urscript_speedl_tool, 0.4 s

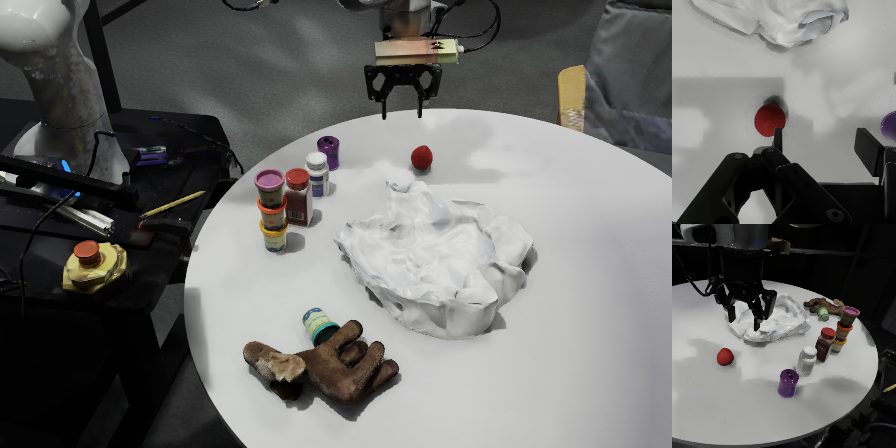R 124 765 1134, 3 100 -8, -100 3 -3, 64. Camera 906, 0 68 73, 100 0 0

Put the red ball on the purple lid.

speedl(in_tool([-0.018, -0.049, 0.016, 0.01, -0.04, -0.06]), a=5)
rq_move(71)
